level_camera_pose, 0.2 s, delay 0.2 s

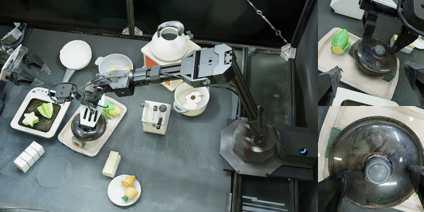R -223 1143 705, -32 95 4, 14 0 99, 62. L -352 1031 791, 91 36 -23, -10 -35 -93, 63. Camera 1219, 0 83 55, 100 0 0
R444786426468595504514500599062 L412758448591536477490465407063

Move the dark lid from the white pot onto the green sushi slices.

R446767426465594505514500599063
